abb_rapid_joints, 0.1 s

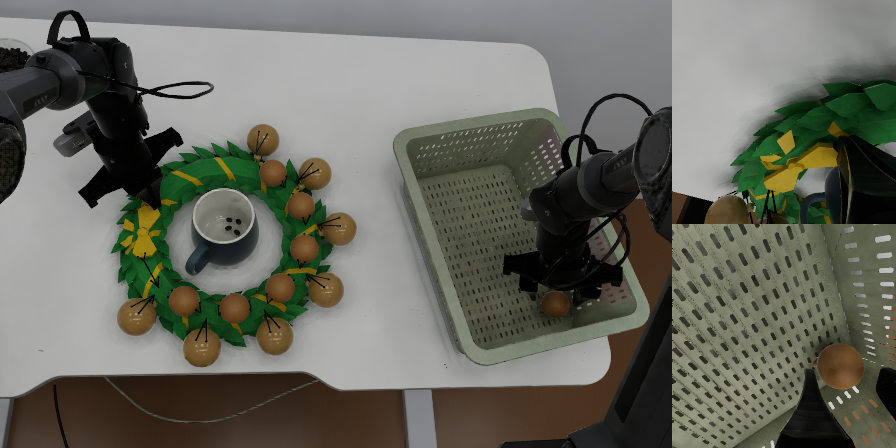R joints -8 128 -52 -38 29 42, 259 -417 53, -14 -29 -95, -24 -92 32, 49. L joints -17 146 -104 -13 57 -48, 402 139 45, -19 -22 -96, 65 -76 4, 0. Camera 5 0 850, 41 -13 -90, -5 -99 12
T_ROB_R: MoveAbsJ [-8.0,128.1,-51.6,-38.5,28.8,42.1], vmax, fine, tool0;
T_ROB_R: g_MoveTo 48.9;
T_ROB_L: MoveAbsJ [-16.8,146.4,-104.5,-13.4,56.9,-48.0], vmax, fine, tool0;
T_ROB_L: g_MoveTo 0.0;

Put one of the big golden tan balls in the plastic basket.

T_ROB_R: MoveAbsJ [-2.6,113.8,-46.9,-20.5,34.7,30.7], vmax, fine, tool0;
T_ROB_R: g_MoveTo 49.7;
T_ROB_L: MoveAbsJ [-16.9,147.4,-103.6,-12.9,56.0,-47.8], vmax, fine, tool0;
T_ROB_L: g_MoveTo 0.3;
